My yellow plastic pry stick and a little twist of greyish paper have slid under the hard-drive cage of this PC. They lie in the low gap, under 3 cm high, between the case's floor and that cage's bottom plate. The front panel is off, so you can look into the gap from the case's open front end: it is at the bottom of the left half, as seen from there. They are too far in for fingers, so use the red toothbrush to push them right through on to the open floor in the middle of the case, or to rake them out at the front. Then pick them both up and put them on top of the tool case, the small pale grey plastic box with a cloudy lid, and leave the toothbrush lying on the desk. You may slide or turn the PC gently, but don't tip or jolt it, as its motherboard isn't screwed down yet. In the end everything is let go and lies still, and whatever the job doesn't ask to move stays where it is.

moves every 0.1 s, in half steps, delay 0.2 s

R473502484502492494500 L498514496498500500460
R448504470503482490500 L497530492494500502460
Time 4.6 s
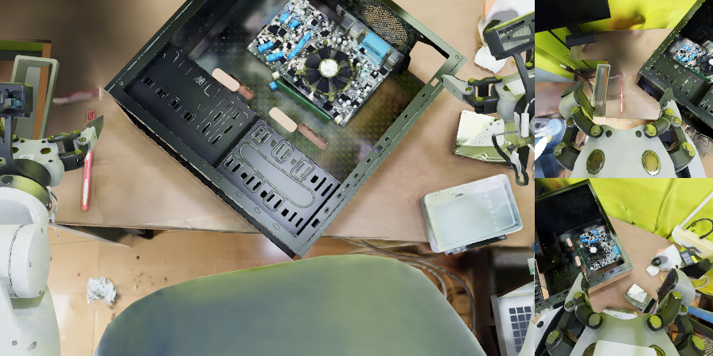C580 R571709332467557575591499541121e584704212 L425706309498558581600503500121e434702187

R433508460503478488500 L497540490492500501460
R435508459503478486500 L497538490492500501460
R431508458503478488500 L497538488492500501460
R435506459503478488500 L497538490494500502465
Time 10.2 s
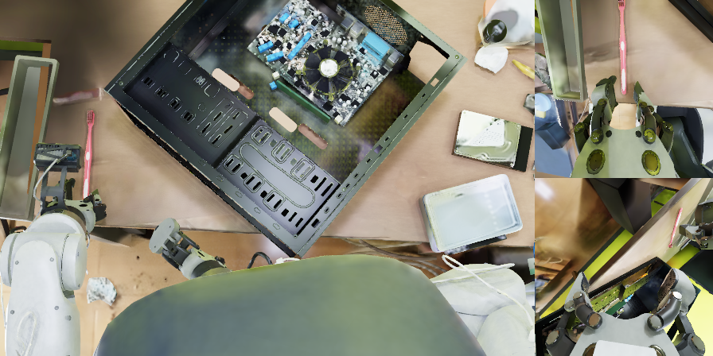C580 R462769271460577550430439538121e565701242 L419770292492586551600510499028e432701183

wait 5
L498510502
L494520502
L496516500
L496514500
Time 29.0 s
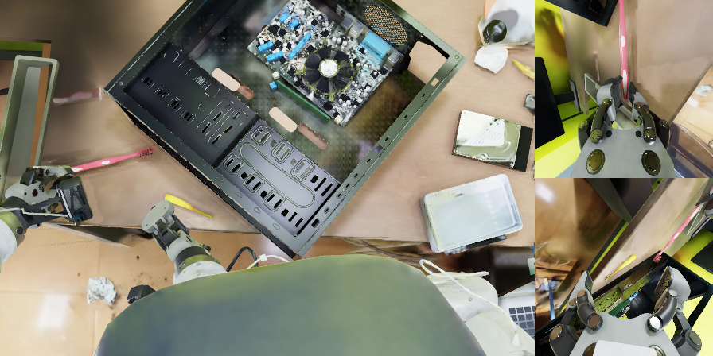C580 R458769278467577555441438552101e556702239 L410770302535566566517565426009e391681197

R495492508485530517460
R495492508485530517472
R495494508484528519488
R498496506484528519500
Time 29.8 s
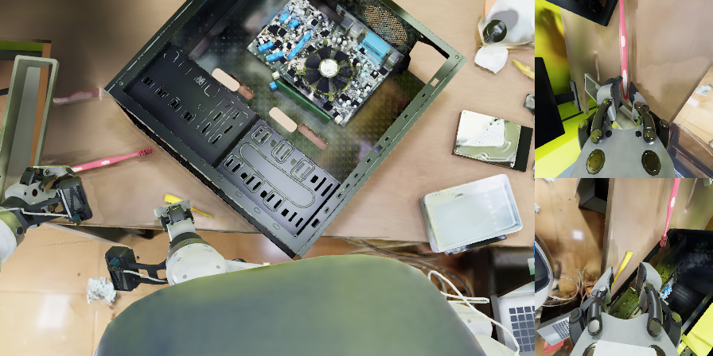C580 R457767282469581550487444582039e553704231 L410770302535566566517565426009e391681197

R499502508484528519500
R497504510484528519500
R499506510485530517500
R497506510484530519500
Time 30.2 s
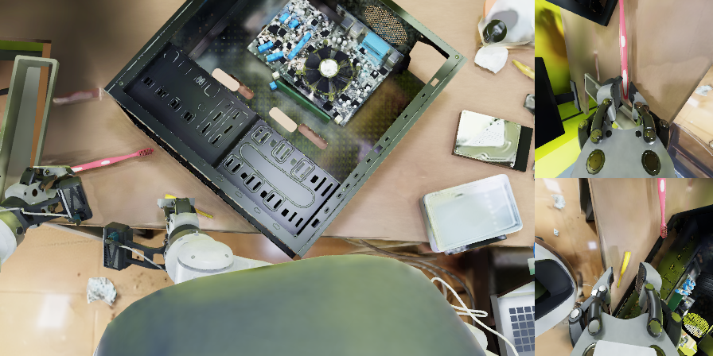C580 R457767284469582547511454588039e550704228 L410770302535566566517565426009e391681197

R497508510484528519500
R501510512482528519500
R499506508489518511500
R499504508491516509500
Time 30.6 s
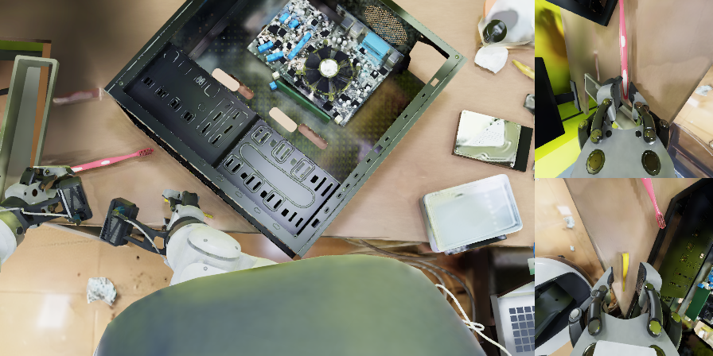C580 R457769287468583545536467587039e548704225 L410770302535566566517565426009e391681197

R497506508489522513500
R499504508491518511500
R500506506491518511500
R499506508489524515500
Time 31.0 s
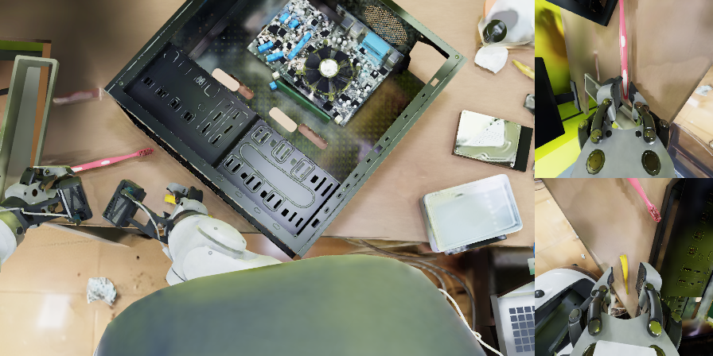C580 R457770288467584543550477583039e546704223 L410770302535566566517565426009e391681197

R500506506491518511500
R500502502496506504500
hold
hold
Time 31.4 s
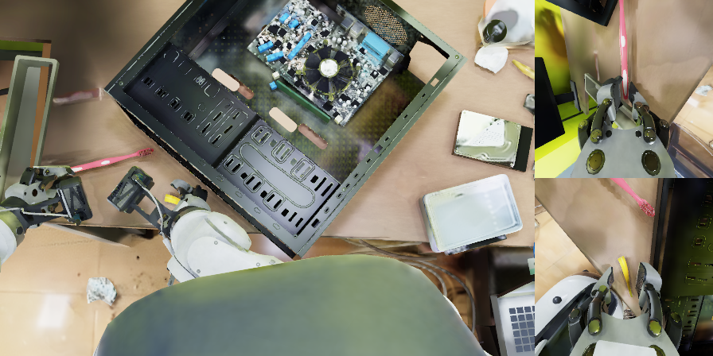C580 R457771290466584542562486578039e544704221 L410770302535566566517565426009e391681197

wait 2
R498508502
R498514502
R500516502
R500510502
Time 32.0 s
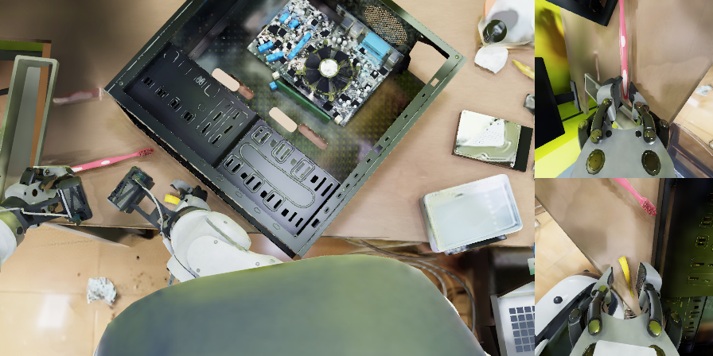C580 R457772289466584541562487578039e544704221 L410770302535566566517565426009e391681197

R500510502
R500512504
R500512504e505498514
R500506504e505500514
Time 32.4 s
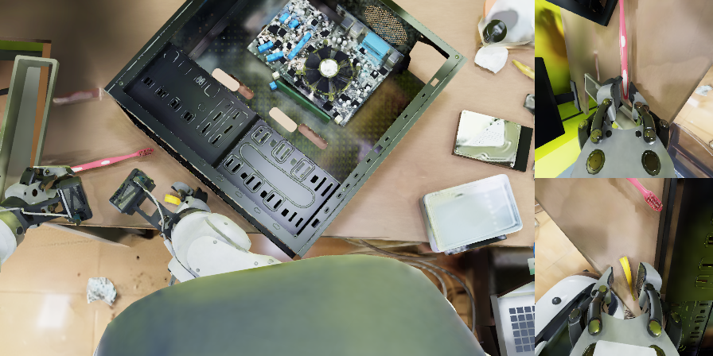C580 R457775289466584541561487578039e544704222 L410770302535566566517565426009e391681197

R504502506
R506502504
R504502504
R504500504
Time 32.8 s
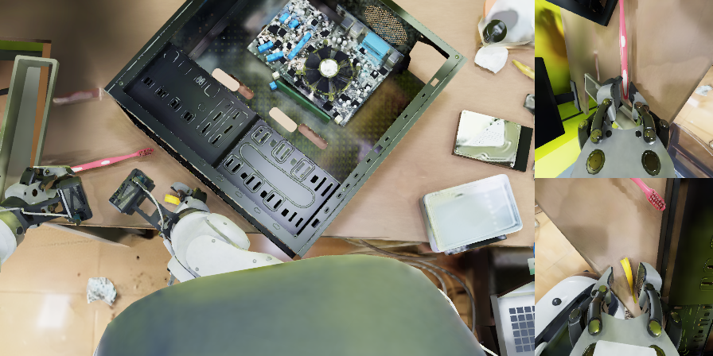C580 R456776289466584541562487578039e544704223 L410770302535566566517565426009e391681197

hold
hold
hold
hold
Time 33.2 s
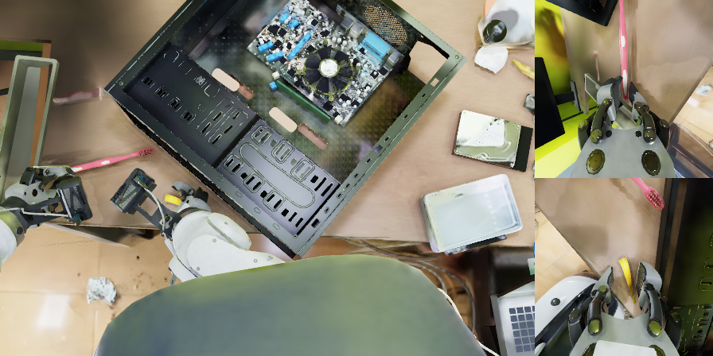C580 R457776290466584541562487578039e544704223 L410770302534566566517565426009e391681197

R500502500
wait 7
R498502500
R498504500
hold
R500504498
R502504498
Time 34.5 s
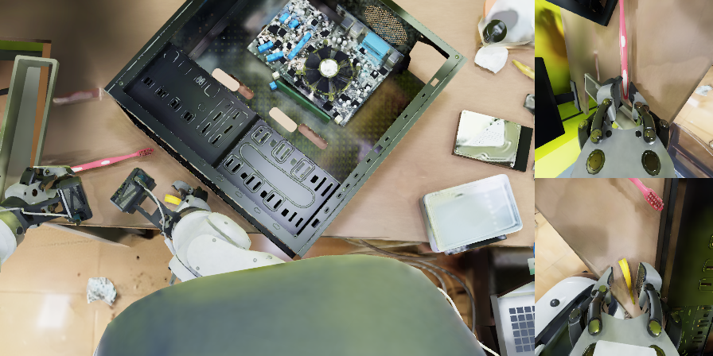C580 R457777290466584542562486578039e544704223 L410770302534566566517565426009e391681197

R502502496
R502502498
R502502498
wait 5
R500502498500500500494
R500502498500500500494
R502502500500500500488
R502502500500500500488
R502500502500500500488
